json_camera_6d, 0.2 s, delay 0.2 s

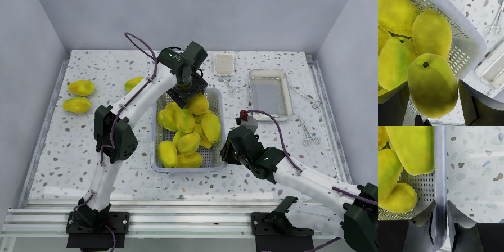R 125 88 941, -26 -23 94, 94 15 30, 14. L 14 -99 959, 8 14 99, 73 -68 4, 66. Camera 962, 0 -49 -87
{"right": {"position": [0.125, 0.088, 0.941], "rotation": [0.210, -0.962, -0.175, 0.942, 0.152, 0.300], "gripper": 0.014}, "left": {"position": [0.014, -0.099, 0.959], "rotation": [-0.678, -0.720, 0.152, 0.732, -0.681, 0.038], "gripper": 0.066}}

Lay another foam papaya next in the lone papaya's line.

{"right": {"position": [0.125, 0.088, 0.941], "rotation": [0.212, -0.962, -0.174, 0.941, 0.153, 0.301], "gripper": 0.000}, "left": {"position": [-0.063, -0.098, 0.929], "rotation": [-0.319, -0.934, 0.159, 0.946, -0.325, -0.010], "gripper": 0.036}}
